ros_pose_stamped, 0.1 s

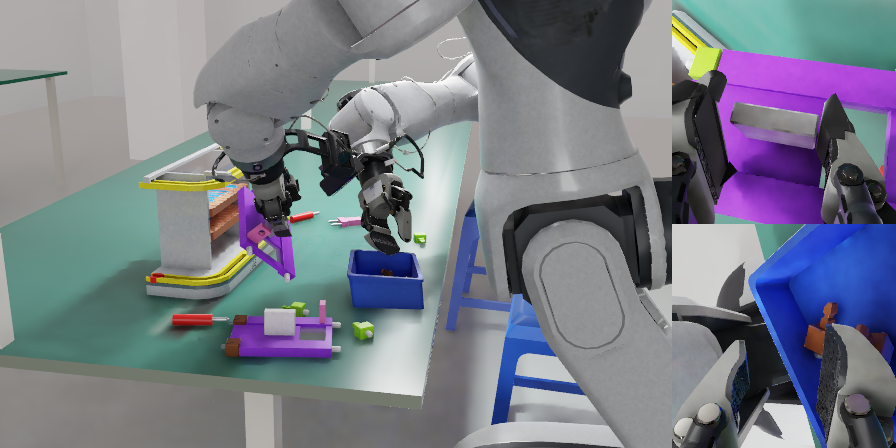R 175 49 82, -40 64 -66, 73 -21 -65, 37. L 323 160 146, 2 -65 -76, -35 71 -61, 45. Camera -28 1159 452, 25 -92 -29, -97 -26 0
right_pose: {position: {x: 0.1746, y: 0.0486, z: 0.0822}, orientation: {x: -0.779, y: -0.470, z: 0.004, w: 0.415}}
right_gripper: {position: 0.0367}
left_pose: {position: {x: 0.3227, y: 0.1597, z: 0.1459}, orientation: {x: 0.171, y: -0.923, z: 0.341, w: 0.055}}
left_gripper: {position: 0.0445}

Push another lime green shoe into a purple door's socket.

right_pose: {position: {x: 0.1821, y: -0.0003, z: 0.0984}, orientation: {x: -0.762, y: -0.544, z: -0.002, w: 0.351}}
right_gripper: {position: 0.0423}
left_pose: {position: {x: 0.3226, y: 0.1595, z: 0.1460}, orientation: {x: 0.171, y: -0.923, z: 0.341, w: 0.055}}
left_gripper: {position: 0.0000}
